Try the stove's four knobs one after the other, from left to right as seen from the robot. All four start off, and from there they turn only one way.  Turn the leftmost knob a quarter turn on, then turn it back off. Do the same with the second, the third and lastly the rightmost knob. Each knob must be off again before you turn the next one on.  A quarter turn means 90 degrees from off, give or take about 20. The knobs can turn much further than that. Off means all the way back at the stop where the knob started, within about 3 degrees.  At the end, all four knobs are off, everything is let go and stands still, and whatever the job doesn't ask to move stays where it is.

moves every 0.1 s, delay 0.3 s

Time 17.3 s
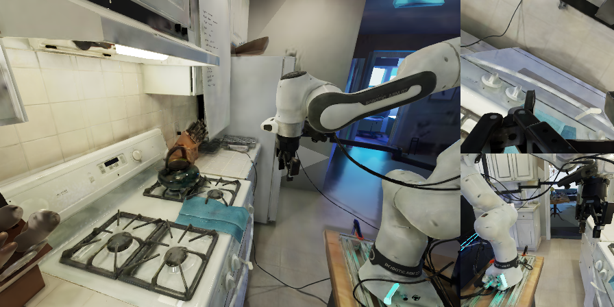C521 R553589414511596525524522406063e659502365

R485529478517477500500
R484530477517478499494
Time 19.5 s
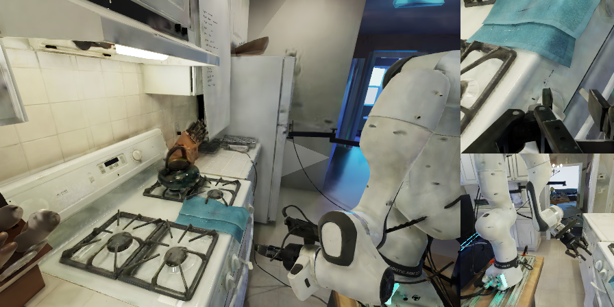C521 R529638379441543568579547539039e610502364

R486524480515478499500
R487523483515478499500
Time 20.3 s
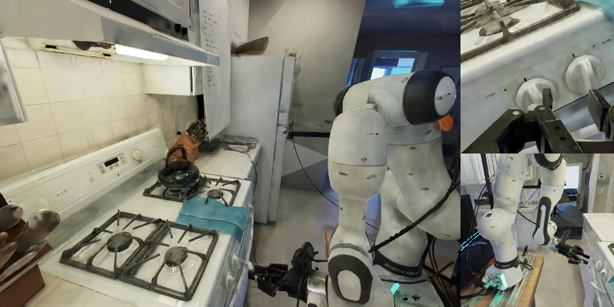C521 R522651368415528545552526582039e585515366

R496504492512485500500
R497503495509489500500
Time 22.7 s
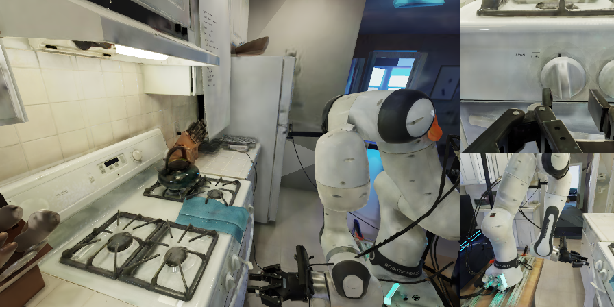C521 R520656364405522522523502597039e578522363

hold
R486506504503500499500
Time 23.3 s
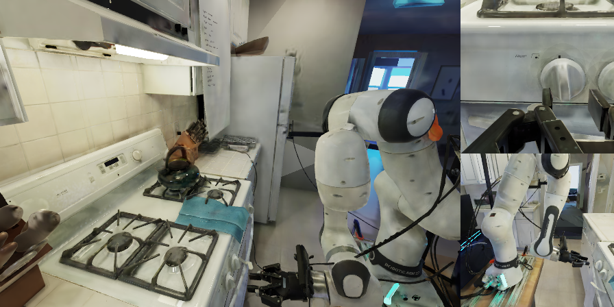C521 R518655365405521521522500598039e578521364

R475518504506499497500
R480518501504499497500
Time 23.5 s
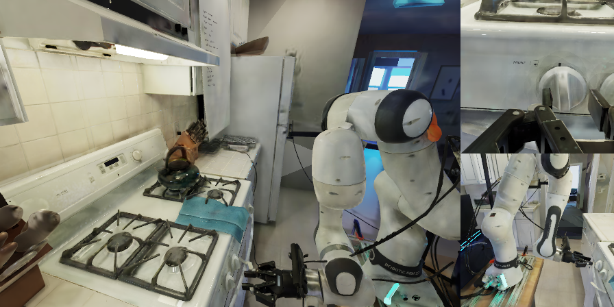C521 R514655367405521522522497598039e578522364

R487517501502500497500
R491517502e491511490
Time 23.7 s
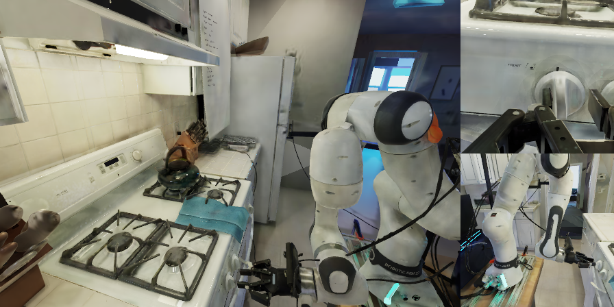C521 R510655368405520522521493598039e578522363

R495515501e493509488
R497514500
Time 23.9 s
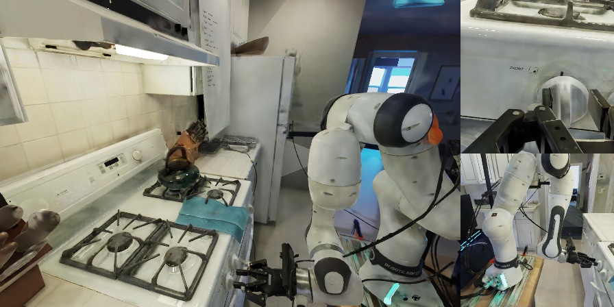C521 R509656367405520522521492598039e577523362

R498513500503500497460
R499513502506500497460
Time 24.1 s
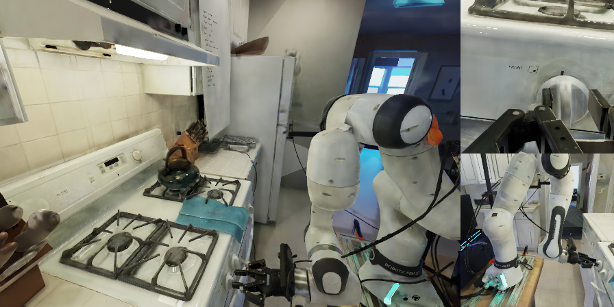C521 R508657367404521521520490598039e577523361

R499512503528496492463
R499512503549491487473e499508473
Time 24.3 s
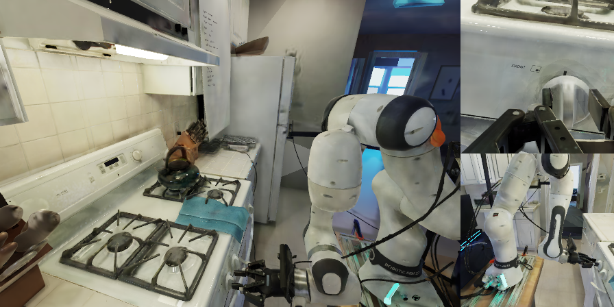C521 R508657367404521521519490598036e577523360

R499512503563488483483e502508466
R499511505570487482488
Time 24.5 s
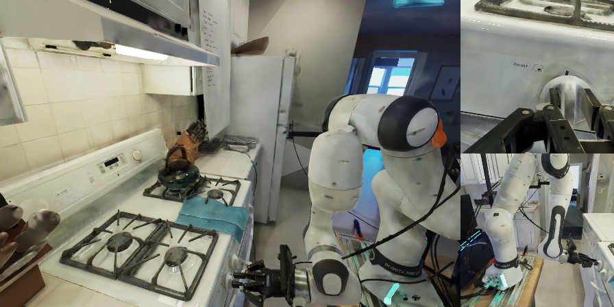C521 R508657367404521520515474596014e578523358

R499510507573486482488
R499509508575486482488
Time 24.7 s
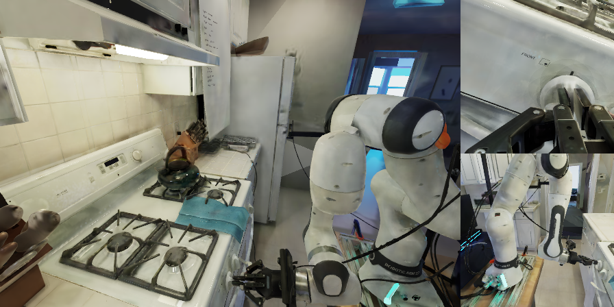C521 R508657366404521520507452587011e579523355

R499507510568488485490
R499505510561490487490
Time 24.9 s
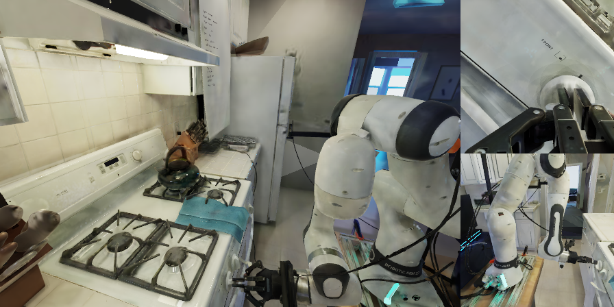C521 R508658365404523519492418556011e580524349

R499503511543494491490
R498502511528497495490
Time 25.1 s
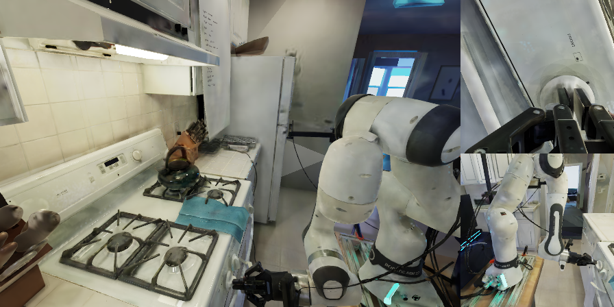C521 R508659365405523519483407532011e581524346

R498500511514500498490e501504489
R498500511506502500490e501504491
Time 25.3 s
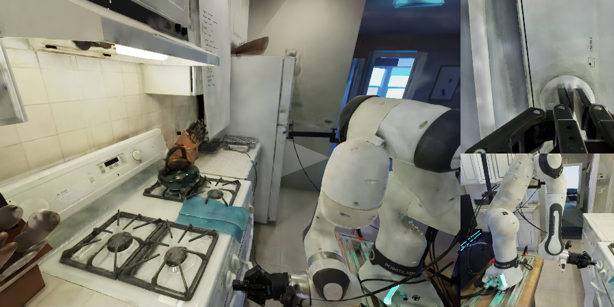C521 R508659365405524519477403506011e581525344

R498500511501504501490
R498499511498505502490
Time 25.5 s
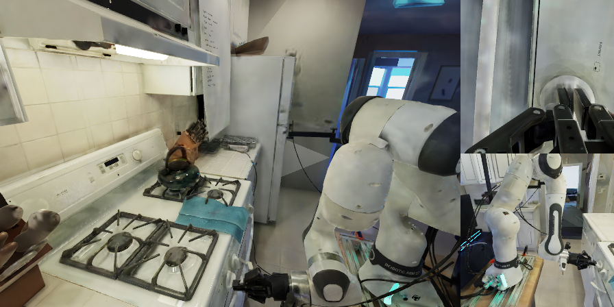C521 R508659365405524519475403498011e582525343

R498499511479509506490
R498499511460514510490
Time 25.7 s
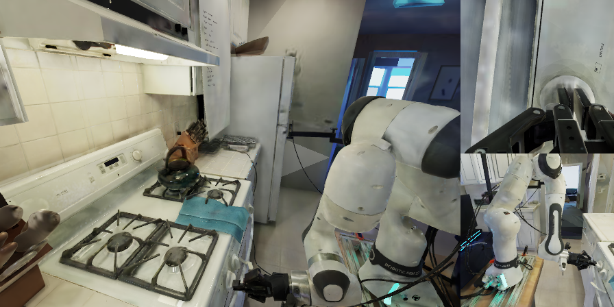C521 R508659365405524519475403497011e582525342

R498500511444517514490
R498501511434520515490
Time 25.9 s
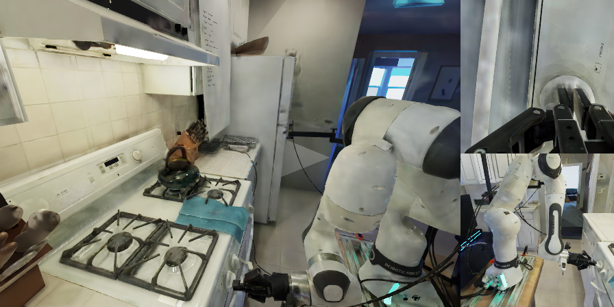C521 R508659365405524519476403502011e582525342

R498503511429520516490
R499505511426520516490e488502523
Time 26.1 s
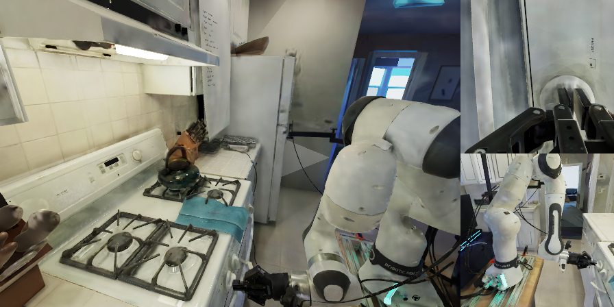C521 R508659365405523519484406529011e582525343

R499507510425519516490e488503522
R499509509424519516490
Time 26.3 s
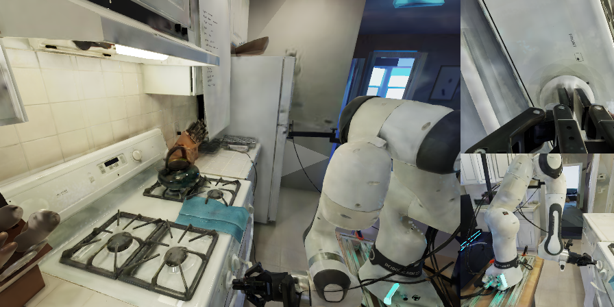C521 R508658365404521520495421561011e581524346

R499510507442514512490
R499511505461510507490
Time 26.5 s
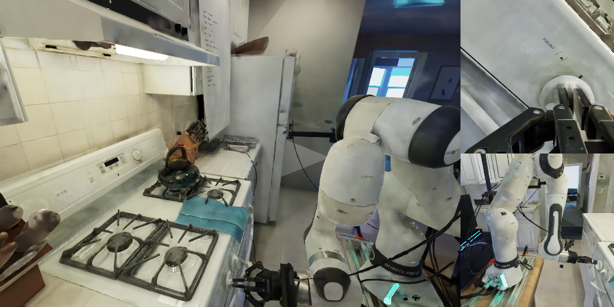C521 R508657366404521521508449586011e580524348

R502511503479505503490
R505511501489503500490
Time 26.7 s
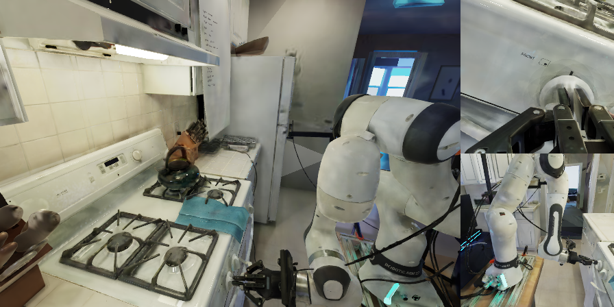C521 R508657367405520522519486597011e579523351

R514509499492502499527e499503495
R523507497493502499527e503500492
